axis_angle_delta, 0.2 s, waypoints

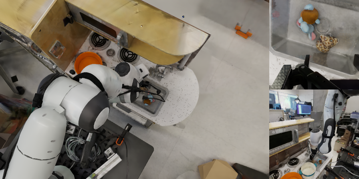R 600 -38 48, 15 -19 -97, -28 93 -22, 81. Camera 321 -181 1300, 19 12 -97, 54 -84 0

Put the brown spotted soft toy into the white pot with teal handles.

position: 1.5 -0.9 -5.7; rotation: -0.02 0.02 1.00 5.0; gripper: 8.1
